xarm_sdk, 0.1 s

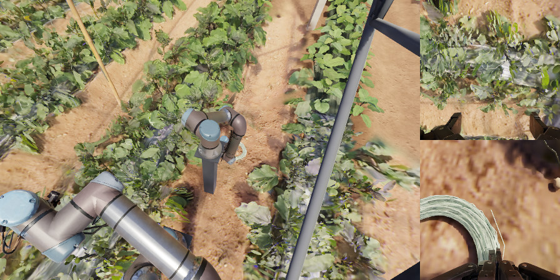R -131 -672 131, -38 -4 -92, -10 100 0, 2. L 366 362 1214, 46 -1 -89, -1 100 -1, 88. Camera -215 348 1941, 17 -52 -83, -95 -32 0
right.set_servo_cartesian([-130.7, -671.6, 130.5, -179.9, -22.7, -174.4])
right.set_gripper_position(20)
left.set_servo_cartesian([365.9, 361.6, 1214.3, -179.2, 27.2, -178.9])
left.set_gripper_position(850)

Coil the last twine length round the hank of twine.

right.set_servo_cartesian([-132.4, -671.6, 129.0, -180.0, -23.2, -174.8])
right.set_gripper_position(258)
